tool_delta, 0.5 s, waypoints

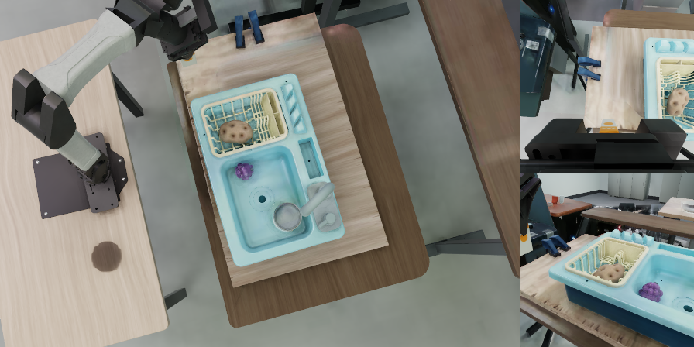R -171 1078 459, 44 89 14, 31 -1 -95, 26. Camera 1224, 1 99 15, 100 -1 0

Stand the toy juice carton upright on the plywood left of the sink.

R474496555498503503474
